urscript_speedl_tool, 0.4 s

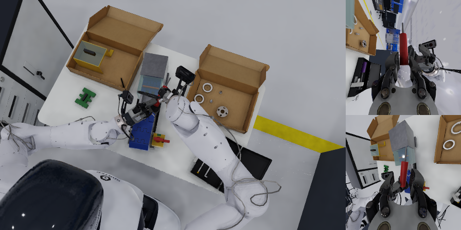R -20 1023 361, -24 77 60, 80 50 -32, 40. L -61 1066 333, 84 -15 52, -24 -97 10, 25. Camera 1321, 1 97 25, 100 -1 0

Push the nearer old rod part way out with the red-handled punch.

speedl(in_tool([-0.004, -0.001, 0.003, 0.00, 0.00, 0.00]), a=5) # right
rq_move(161) # right
speedl(in_tool([0.000, -0.002, -0.001, 0.00, 0.00, 0.00]), a=5) # left
rq_move(236) # left
